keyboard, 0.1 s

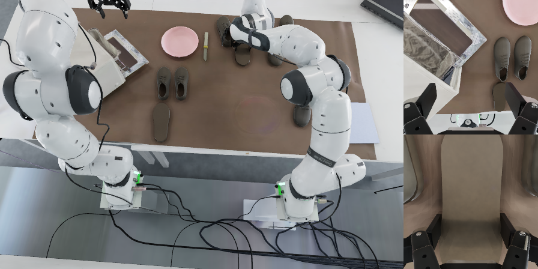R 215 1074 858, 0 100 0, 100 0 0, 72. L -343 753 758, 3 100 -8, 100 -3 -7, 88. Camera 1085, 0 94 33, 100 0 0

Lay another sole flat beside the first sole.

R> r17 x40
